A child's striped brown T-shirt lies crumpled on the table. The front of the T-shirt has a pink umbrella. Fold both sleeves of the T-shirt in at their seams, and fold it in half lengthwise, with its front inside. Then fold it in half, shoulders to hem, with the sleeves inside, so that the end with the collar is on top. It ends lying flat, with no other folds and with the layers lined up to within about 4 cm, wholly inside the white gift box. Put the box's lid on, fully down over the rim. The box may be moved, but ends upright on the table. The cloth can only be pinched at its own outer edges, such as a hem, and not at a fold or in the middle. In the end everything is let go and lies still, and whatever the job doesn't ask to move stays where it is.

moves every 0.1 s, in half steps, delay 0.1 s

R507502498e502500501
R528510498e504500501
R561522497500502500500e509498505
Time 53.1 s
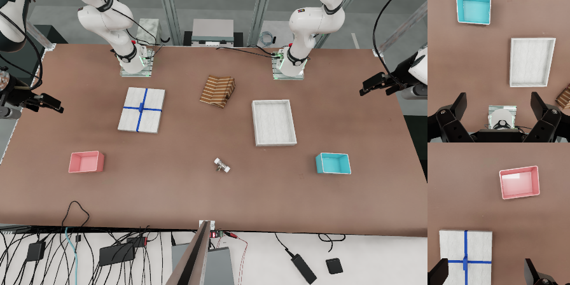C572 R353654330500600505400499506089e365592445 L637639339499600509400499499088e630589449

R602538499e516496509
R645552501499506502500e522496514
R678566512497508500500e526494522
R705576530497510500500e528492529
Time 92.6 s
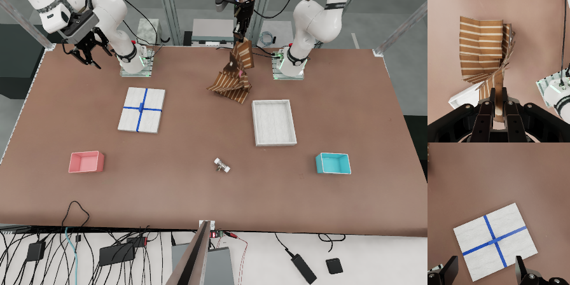C572 R391655388524596488452501412071e305620488 L533657422510600498548497588012e634589475

R532488506500500497500 L516422463489480488490
R548490512497498492500 L519418460493478486490
R553490515496496489500 L517422459495478488490
R572494518493492481500 L510426455498476487490
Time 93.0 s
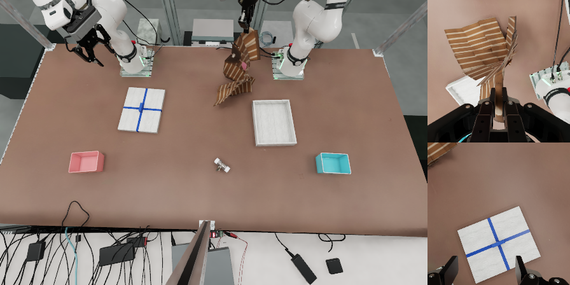C572 R394653389526596489455502411071e305619487 L537646422514599498541497591012e634589475

R585500524491490474500 L504436453502476489490
R591506529490488472500 L499446452505476488490
R596510536489486470500 L492454451508476488490
R596510542488486468500 L488460453509476489490
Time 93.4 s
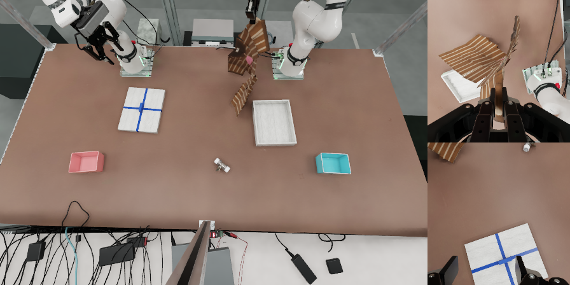C572 R406653391535593488460503408071e304620485 L541635421517599500532494595012e632589474

R598510546489486467500 L488462455511476491490
R572508539492490472500 L484474460509482492490
R574508540494490473500 L486472461511482494490
R579506540494488471500 L486470464512480495490
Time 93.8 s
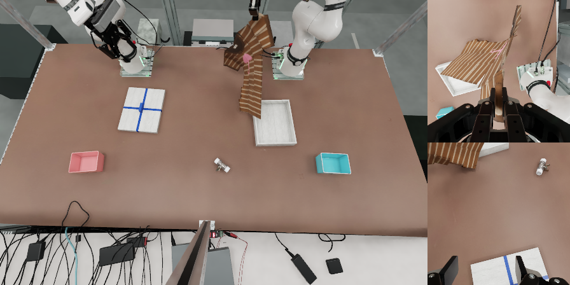C572 R419654395546588487468503405071e301623482 L542630419520598505524490597012e628588470

R592506540494488468500 L489466464512476495490
R575508536495490472500 L489472464510480495490
R575508539495488472500 L487472463510480495490
R579506540495488472500 L489472464512480495490
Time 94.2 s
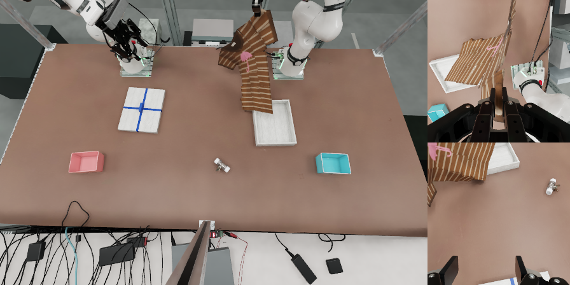C572 R430655399556582488474503403071e299625478 L543625418521597510517486598012e625588467

R591504545494486468500 L490468462512478495490
R571504540497488473500 L489474461510480495490
R572504542497486473500 L487474460510480495490
R576504540495486472500 L489472461511478494490
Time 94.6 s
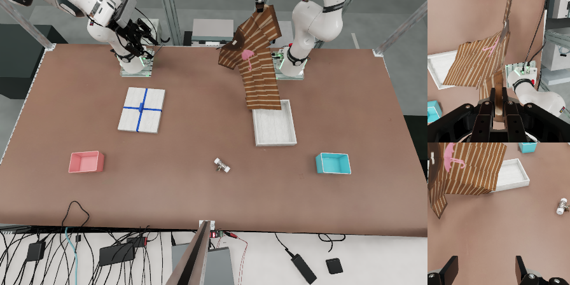C572 R441656403565575490480504402071e299625473 L544621417521597515511482598012e622588464

R588502542492484469500 L490468462514478493490
R569506536494488476500 L489476461512480495490
R565508532494488479500 L487478460510482495490
R558508524492490482500 L487482460510482495490
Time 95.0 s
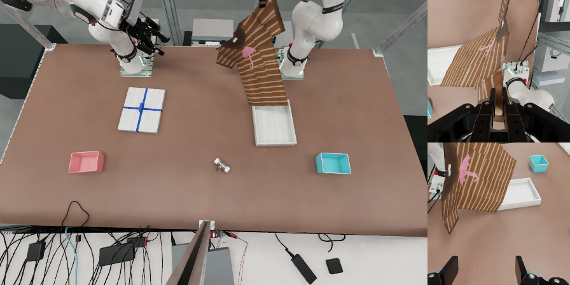C572 R452655408574567493487505401071e298626466 L544616417521595521504478597012e619589460

R558508519490490484500 L487482463510482495490
R554510518492492485500e514490451 L489484464508484497490
R548512515492494488500e512490455 L487488463507484495490
R538510512492494491500 L489494464505486497490
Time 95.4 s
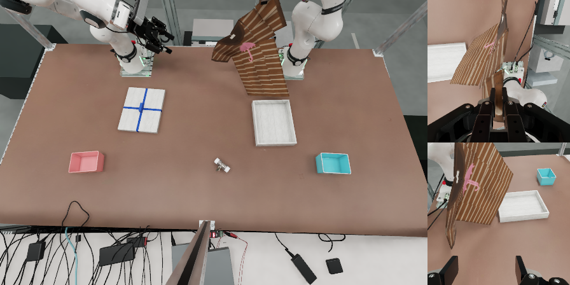C572 R460656410579561496492504400071e300625460 L545613416521595525499475597012e616589457

R529508512492496491500 L489496464505488497490
R525504511492498491500 L489498464505488497490
R523504510491498492500 L491498465505488494490
R522506511492498493500 L489498467505488494490
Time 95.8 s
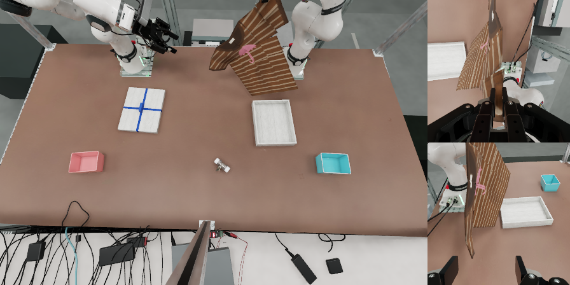C572 R464656412582558497494504400071e301624456 L545611416521594526497474596012e615590456

R525506511492496493500 L489500467505488497490
R522506511492496493500 L488502465505488497490
R516506509492496493500 L489504467505490497490
R512506508493498496500 L489506467504490495490
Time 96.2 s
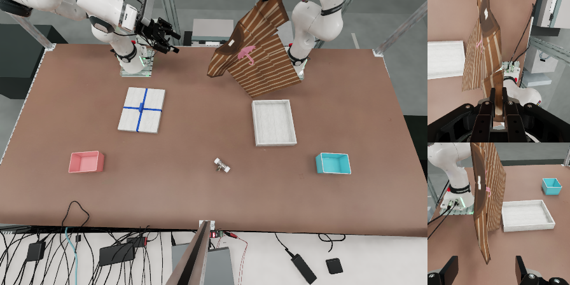C572 R466656412583556498496503400071e302623454 L545610415521594528495473596012e614590454

R508504507493500496500 L489506467503492497490
R506502505493500496500 L488508468503492497490
R506502505493500496500 L491508471503494497490
R505502507493500496500 L491506479
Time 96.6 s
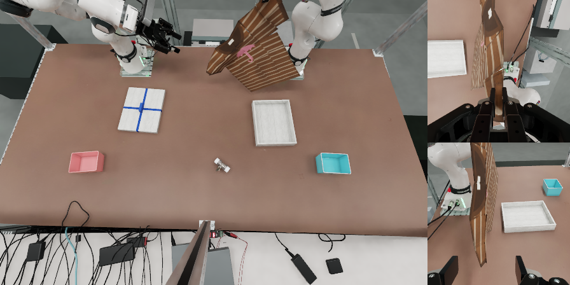C572 R467657412583556498496503400071e303622453 L545610413521593529492472596012e612591453

R505504507 L492502488
R503504505 L495498496
L500496503
L503496505
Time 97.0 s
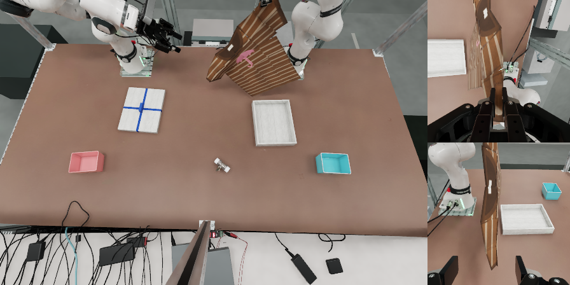C572 R467657413584555497497499400071e303622453 L543611411522593530491471595012e610592450

L503498505
L503500505
L503502505
L503502505
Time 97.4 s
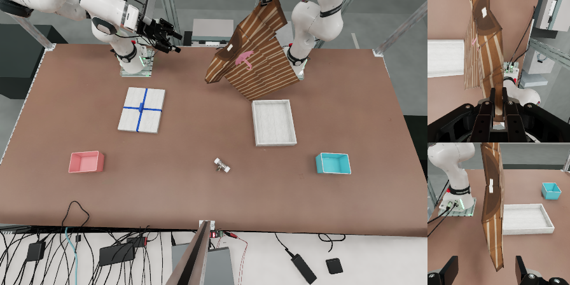C572 R467657413584555497496500400071e303622453 L543610410521593530491471595012e609592449

L503502505
L503502505
L503502505
L505502504
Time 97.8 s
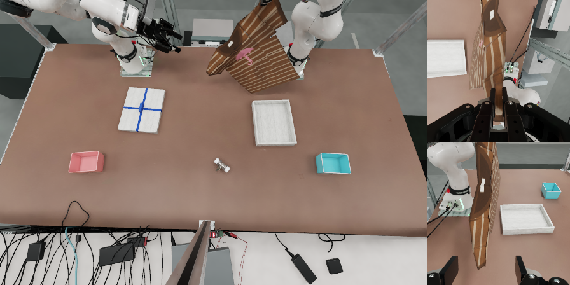C572 R467657413584555497496500400071e303622453 L543610411521593530491471595012e609592450

L505502504
L503502503
hold
hold
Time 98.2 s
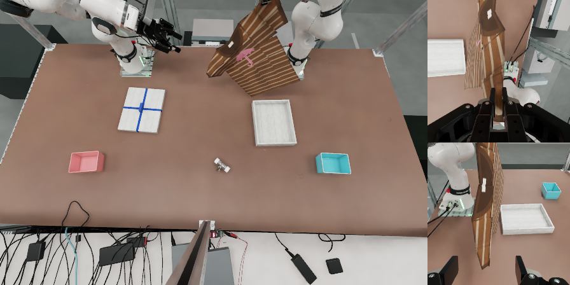C572 R467657413584555497496500400071e303622453 L544610412522593530491471595012e610591450

L498502496
L498502496
R516516503500492497500 L497502495
R532532509501486493500 L498500496
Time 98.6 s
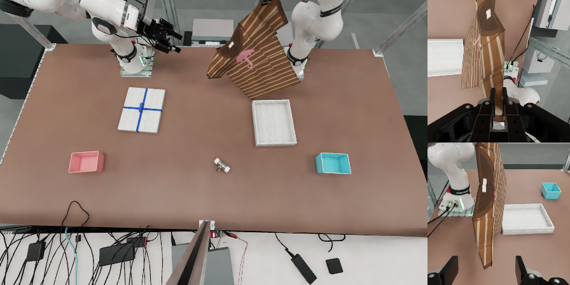C572 R468657413584554497496500400071e303622452 L544610412522593530491471595012e610591450

R552552513501478490500
R565568520501472487500
R571576522498468487500
R572576521498468487500
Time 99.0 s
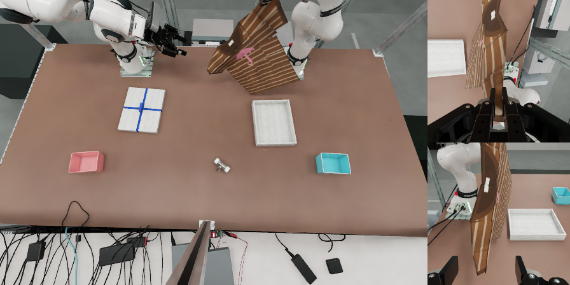C572 R474664415586550505505502400071e307623441 L544611411522593530491472595012e610591450

R572572518496468486500
R568564514498470485500
R566556512498474487500
R562546514498480487500
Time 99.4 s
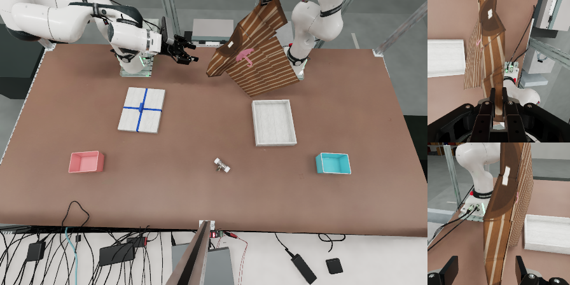C572 R484676418587545518519502402071e318626423 L544611411521593530491472595012e610591450

R562532517498486490500
R559524517498492490500
R542516513498494493500
R537518509495496496500
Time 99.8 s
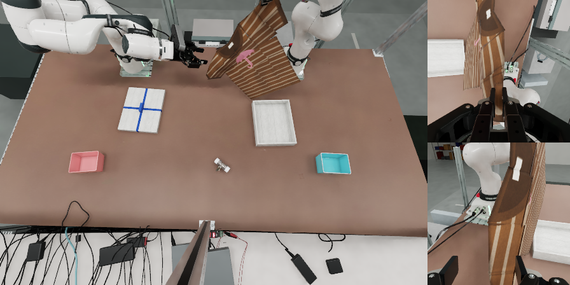C572 R494681421588542524526503403071e328629411 L544611411521593530491472595012e610591450

R531518503494498498500
R528518501493500499500
R527520500493500499500
R518516497494500500500
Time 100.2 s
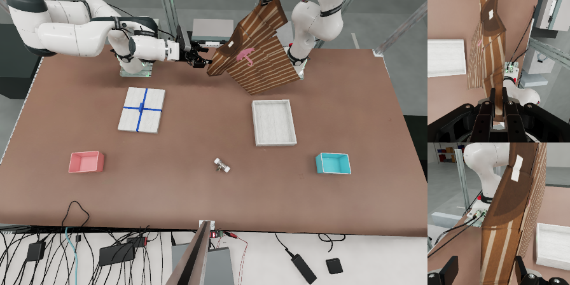C572 R499683423588541525527503404071e335629408 L544611411521593530491472595012e610591450

R515516498
R514514496
R514514496
R515514498
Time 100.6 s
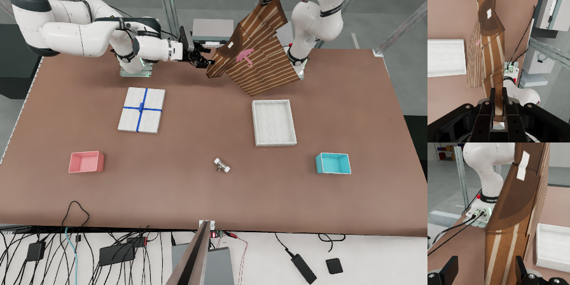C572 R502685424588541525527501404071e339628406 L544611411521593530491472595012e610591450

R517514499
R513512498
R508510497
R502508494
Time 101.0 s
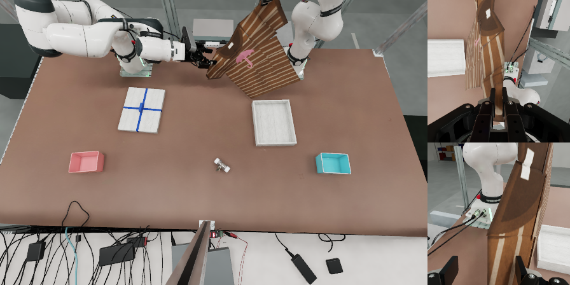C572 R504686424588541525527501404071e342628405 L544611411521593530491472595012e610591450

R500506494497502500460
R498506493497502500460
R498506493497502500460
R498508496499500502460
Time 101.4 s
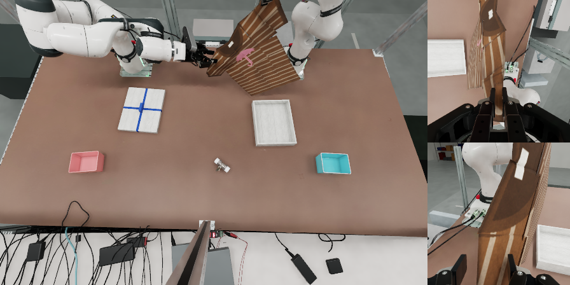C572 R505686424588541525527501404045e343627405 L544611411521593530491472595012e610591450

R497508497500500500464
R497504500500500500473
R499502502500500500485
R499500504500498500485
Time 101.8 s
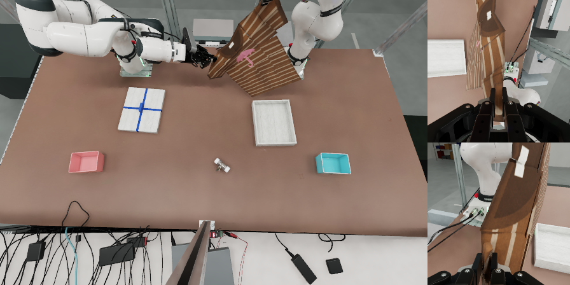C572 R504687423588542524526500404015e343627406 L544610411521593530491472595012e610591450

R499500504500498500485
R499498504
R499498504
R499498504
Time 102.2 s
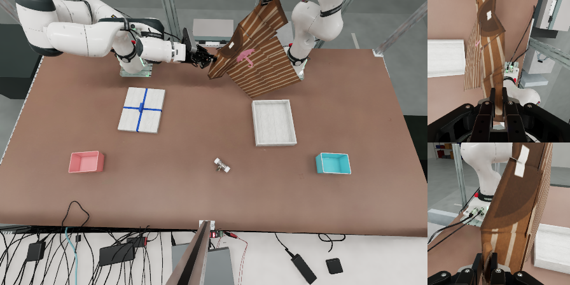C572 R504687423588542524527500404015e343627406 L544610411521593530491472595012e610591450

R499498504
R499498504
hold
hold
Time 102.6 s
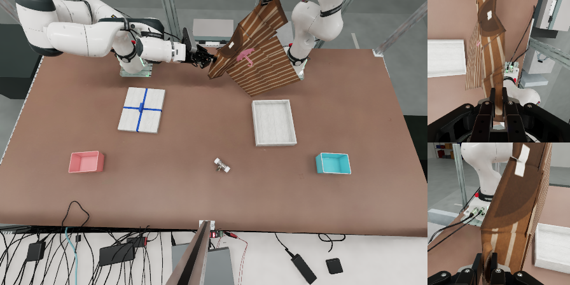C572 R504687423588542524527500404015e343627406 L544610411521593530491472595012e610591450

hold
hold
hold
hold
hold
